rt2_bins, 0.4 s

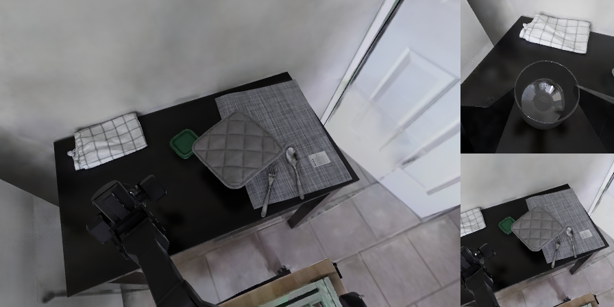R 441 196 105, 68 30 -67, 41 -91 1, 75. Camera 150 0 768, 44 -15 -89, -33 -94 0

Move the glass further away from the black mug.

0 127 129 130 128 128 129 44
